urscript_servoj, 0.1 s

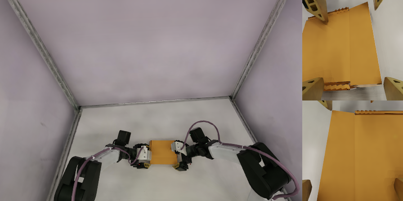R joints 22 105 51 -6 -45 -52, 304 -55 53, 6 79 -61, 100 -7 1, 90. L joints -17 104 54 -15 48 75, 307 77 64, 3 -80 -60, -97 13 -22, 64. Camera -41 63 884, 68 -2 -73, -7 -100 -3
servoj([0.3877, 1.8255, 0.8901, -0.1071, -0.7865, -0.9116]) # right
rq_move(8) # right
servoj([-0.3029, 1.8116, 0.9355, -0.2659, 0.8406, 1.3117]) # left
rq_move(81) # left

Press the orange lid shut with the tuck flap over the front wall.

servoj([0.3865, 1.8244, 0.8893, -0.1276, -0.7758, -0.9072]) # right
servoj([-0.3353, 1.8119, 0.9494, -0.1724, 0.7872, 1.2855]) # left
